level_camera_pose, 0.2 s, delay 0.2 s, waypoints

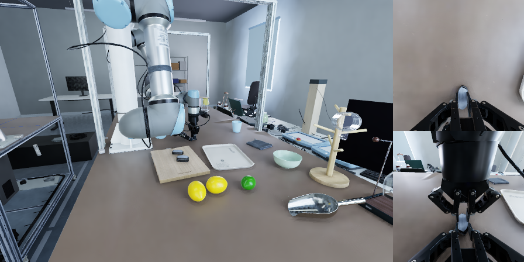R -46 449 1228, 73 57 37, 45 1 -89, 29. L -21 440 1241, 0 100 0, 46 0 -89, 25. Camera 464, 0 31 95, 100 0 0
R489612557573557537545501411029 L495610560500600500546500411025

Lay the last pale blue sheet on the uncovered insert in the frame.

R489612557573557537545500411000 L495611560500600500547500411000
